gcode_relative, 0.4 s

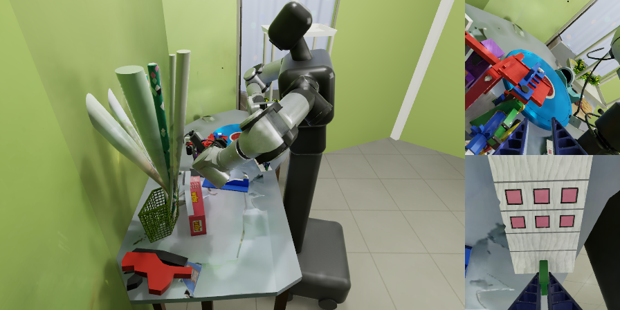R 114 24 67, -13 22 -97, -89 -46 1, 8. L 328 155 254, 21 -95 -21, -64 -30 70, 23. Camera 58 1124 886, 17 -81 -57, -98 -20 0

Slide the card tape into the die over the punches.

T1 G91 G1 X13.8 Y-38.2 Z39.4 A-0.3 B1.7 C14.2 S0.0
T2 G91 G1 X0.0 Y0.0 Z0.0 A0.0 B0.0 C0.0 S24.5
